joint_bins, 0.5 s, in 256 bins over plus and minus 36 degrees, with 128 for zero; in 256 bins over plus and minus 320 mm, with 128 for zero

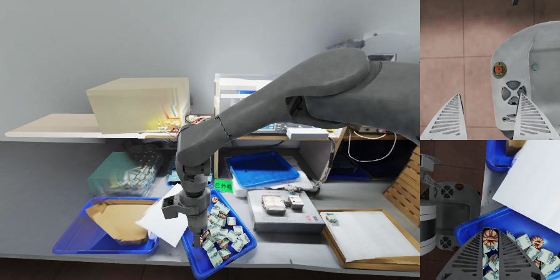R joints 55 3 -121 -92 90 -57 14, 389 70 80, 0 0 -100, 100 8 0, 32. L joints 99 5 -1 -118 0 63 -1, 88 273 -229, 10 5 -99, -7 -100 -6, 119. Base. Camera 47 25 675, 87 0 -49, 0 -100 0

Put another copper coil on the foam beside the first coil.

130 123 127 128 125 131 132 47 128 128 128 128 128 128 128 253 128 128 128
